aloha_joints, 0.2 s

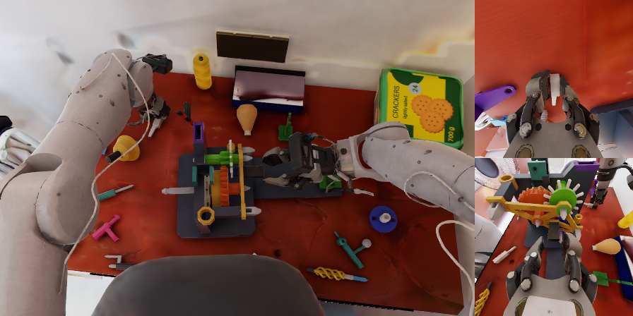R joints 46 -64 -79 -92 -20 -40 -55, 421 -88 139, -3 94 -34, 100 3 0, 38. L joints -20 -89 74 -35 -71 -11 -54, 623 180 15, 19 -9 -98, -32 -95 2, 17. Camera 167 -24 852, 37 0 -93, 0 -100 0
[-0.344, -1.558, 1.295, -0.607, -1.247, -0.192, -0.944, 0.14, 0.805, -1.112, -1.386, -1.606, -0.343, -0.700, -0.969, 0.31]

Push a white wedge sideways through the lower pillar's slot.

[-0.330, -1.560, 1.292, -0.581, -1.247, -0.196, -0.964, 0.00, 0.818, -1.129, -1.424, -1.599, -0.354, -0.704, -1.013, 0.32]
